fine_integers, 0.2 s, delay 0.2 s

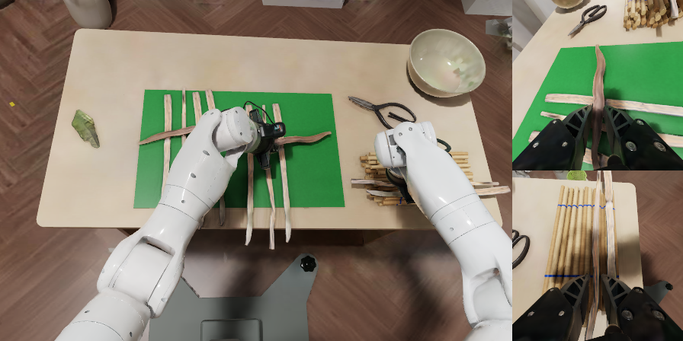R 463 -423 54, 5 -42 -91, -99 -12 0, 18. L 563 -95 36, 31 -52 -79, -94 -25 -21, 15. Camera 150 11 890, 36 -7 -93, 3 -100 8
46264,-42343,5380,21018,-18713,4675,1754,56305,-9540,3595,21539,-17704,8911,1536

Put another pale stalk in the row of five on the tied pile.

46190,-41960,7828,21241,-18492,4704,1733,56291,-9551,3599,21542,-17712,8908,0
